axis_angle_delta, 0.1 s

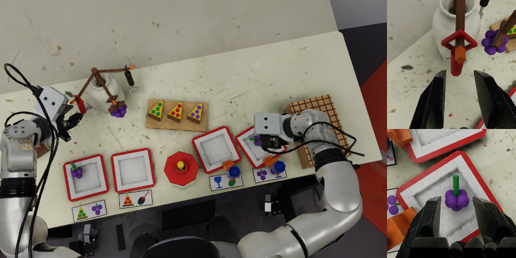R 273 -244 44, 12 48 -87, 98 -22 1, 33. L 396 188 139, 52 -51 -69, -70 -72 0, 27. Camera 68 -26 935, 28 -6 -96, -20 -98 0

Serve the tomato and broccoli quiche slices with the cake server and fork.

right position: 0.7 3.0 3.7; rotation: 0.69 -0.31 -0.65 5.9; gripper: 3.1
left position: 0.0 0.0 0.0; rotation: 0.60 -0.47 0.65 0.1; gripper: 3.0
